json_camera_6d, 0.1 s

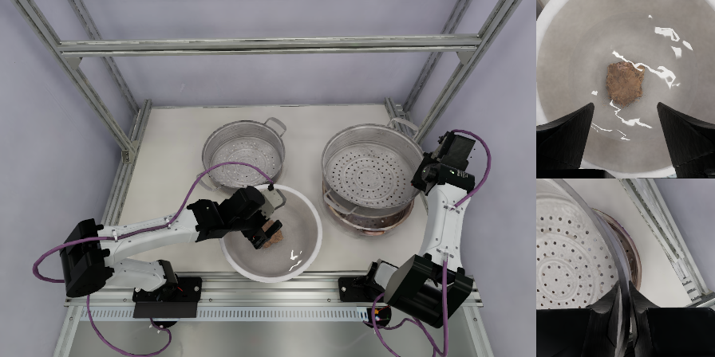R 438 11 854, 30 -11 95, 87 43 -23, 9. L -20 139 877, 55 7 83, 56 70 -44, 84. Camera 953, -2 -51 -86
{"right": {"position": [0.438, 0.011, 0.854], "rotation": [0.386, -0.893, -0.230, 0.872, 0.435, -0.226], "gripper": 0.009}, "left": {"position": [-0.020, 0.139, 0.877], "rotation": [0.614, -0.707, -0.350, 0.562, 0.704, -0.435], "gripper": 0.084}}

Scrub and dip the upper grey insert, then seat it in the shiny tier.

{"right": {"position": [0.436, 0.014, 0.854], "rotation": [0.385, -0.898, -0.214, 0.874, 0.429, -0.229], "gripper": 0.000}, "left": {"position": [-0.020, 0.139, 0.877], "rotation": [0.614, -0.707, -0.350, 0.561, 0.703, -0.437], "gripper": 0.084}}
